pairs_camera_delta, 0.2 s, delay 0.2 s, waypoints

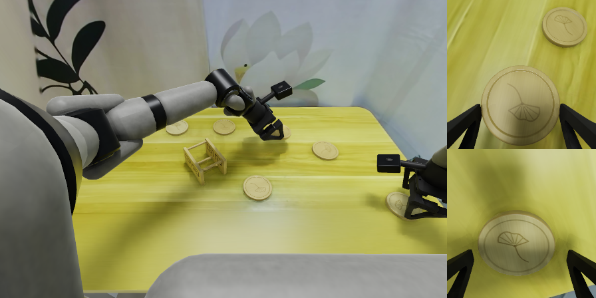R 448 123 532, 0 69 72, 45 -64 62, 89. L 151 -61 657, 67 37 64, 29 66 -69, 73. Base. Camera 499, 0 -69 -72

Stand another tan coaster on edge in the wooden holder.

R: position x=-1 y=+5 z=+3 rotation rx=-0.1 ry=-0.2 rz=+0.1 | L: position x=-41 y=+5 z=-21 rotation rx=-4.8 ry=-9.9 rz=+6.5 grip=-14 | base forward=+0 left=+0 turn_left=+0.1
